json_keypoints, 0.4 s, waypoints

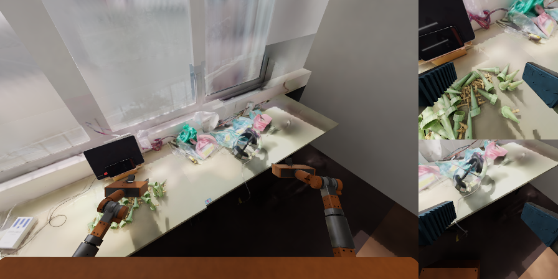R 604 -388 226, 74 0 -67, -1 -100 -1, 88. L 540 374 177, 75 -1 -66, -1 -100 1, 88. Base. Camera 59 -1 966, 71 0 -71, 0 -100 0
{"right": {"points": [514.4, -388.0, 305.8, 604.4, -334.0, 226.4, 602.9, -442.0, 224.7]}, "left": {"points": [449.6, 376.0, 256.5, 539.3, 320.5, 177.9, 540.2, 428.5, 176.8]}, "base": [0.0, 0.0, 0.000]}

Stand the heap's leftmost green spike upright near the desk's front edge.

{"right": {"points": [514.5, -387.8, 306.0, 604.5, -333.8, 226.6, 603.1, -441.8, 225.0]}, "left": {"points": [449.6, 376.7, 256.3, 539.4, 321.3, 177.6, 540.1, 429.3, 176.6]}, "base": [19.5, -4.7, -0.018]}
